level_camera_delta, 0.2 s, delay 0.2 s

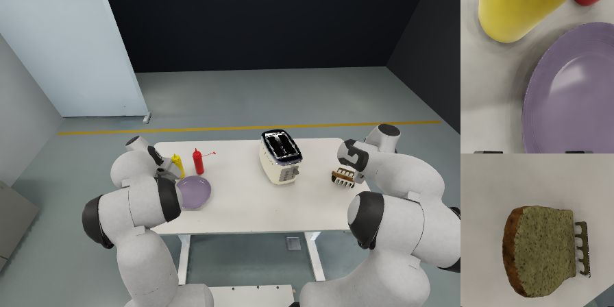R 571 788 616, 9 99 15, 50 -17 85, 78. L -318 882 623, 37 92 -11, 89 -38 -23, 34. Camera 961, -1 74 68, 100 2 0

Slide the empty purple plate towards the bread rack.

R500500500500500500499 L511543508501500502502
